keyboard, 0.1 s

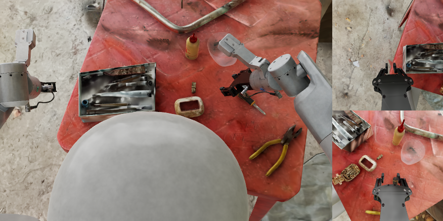R 182 1030 545, -37 85 38, 68 -3 73, 47. L -327 986 504, -5 91 42, 99 0 11, 19. Camera 1108, 0 91 41, 100 0 0

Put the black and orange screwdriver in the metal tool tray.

R> d6 f1 s1 e1 L> x1
